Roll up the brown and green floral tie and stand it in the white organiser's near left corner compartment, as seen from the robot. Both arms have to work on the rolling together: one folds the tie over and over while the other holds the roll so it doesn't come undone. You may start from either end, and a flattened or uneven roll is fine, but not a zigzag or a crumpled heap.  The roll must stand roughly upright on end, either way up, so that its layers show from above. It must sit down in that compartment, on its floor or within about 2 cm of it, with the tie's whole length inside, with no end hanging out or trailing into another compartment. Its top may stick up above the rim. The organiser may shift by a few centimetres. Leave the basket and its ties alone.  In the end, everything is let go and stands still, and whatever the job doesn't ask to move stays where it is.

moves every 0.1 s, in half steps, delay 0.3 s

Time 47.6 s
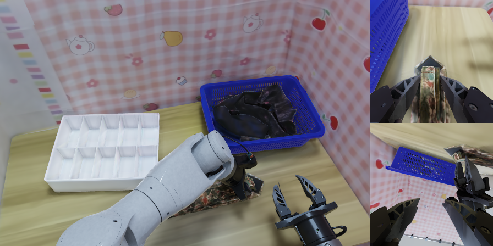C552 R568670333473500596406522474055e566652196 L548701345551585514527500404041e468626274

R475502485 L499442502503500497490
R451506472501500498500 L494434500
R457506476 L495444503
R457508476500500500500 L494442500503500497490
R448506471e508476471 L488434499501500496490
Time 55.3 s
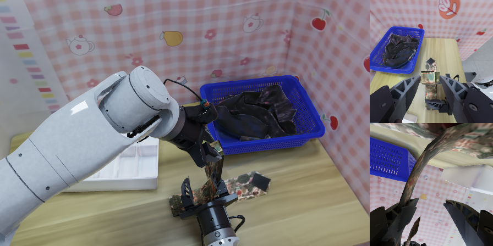C552 R511675340473500596406523473060e575661215 L519644337560578517527501404041e429597267

L495542495e497506497
L495524497
L498520499
Re478496488 L498522499
Re477496486 L498524499
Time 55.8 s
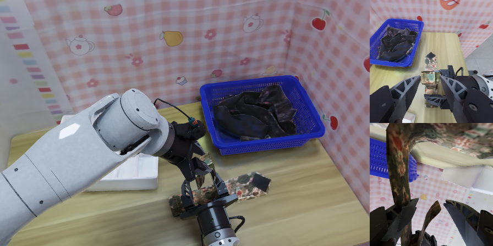C552 R511675340473500596406523474060e572661214 L516655336560579516527500404041e426600265

L498518499
L498516499
L498514499
L498514499
L498514499
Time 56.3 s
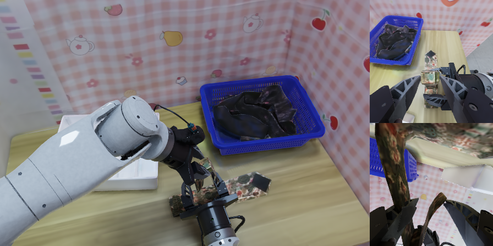C552 R511675340473500596406523474060e570660212 L516659336560578516526500404041e426601264

L498514499
Re486498492 L498510499
Re488498493 L498504501
L499502502
hold
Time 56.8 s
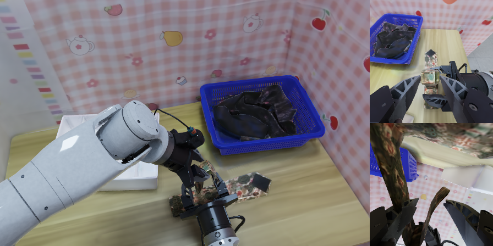C552 R511674340472500596406523473060e570660212 L515661335560579516526500404041e426602264

hold
hold
hold
hold
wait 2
R500500500499500502460 L501496498
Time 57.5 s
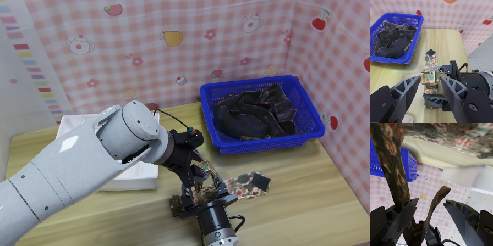C552 R511675340473500596406523473060e569660211 L515662336560579517527500404041e426602264

R500500500500500500460 L501492498
R500502500500500500460 L500490500
R500502500500500500473 L499492502
R500502500500500500486 L499496502
hold
hold
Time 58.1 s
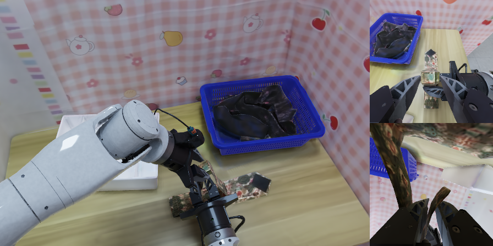C552 R511675340473500596406523474004e568660211 L515661335559579516527500404041e426602264

hold
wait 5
L500498500500500500516
L500498500500500500516
L498500499500500500512
R500496500 L499504498
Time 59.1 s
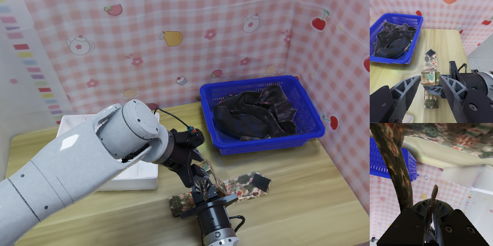C552 R511675340473500596406523473004e568660211 L515660336560579516527500404044e426602264

R500496500 L499504498
R502496501 L501504498
L501504498
L481480493
L462458488501500498500
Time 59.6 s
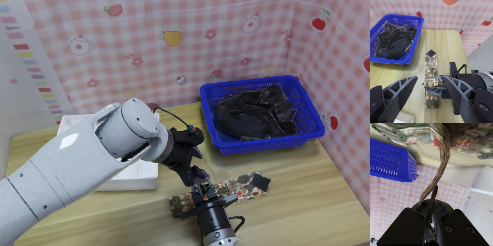C552 R511675340473500596406523473004e568660211 L515660336560579517527500404056e425601264

L462458496
R500500500510500461497 L457472491505498489500
R500500500523500423497 L444480483508500479500
R498496501520500439497 L447490488505498483500
R496494501518498439497e515504512 L452500485505498481500
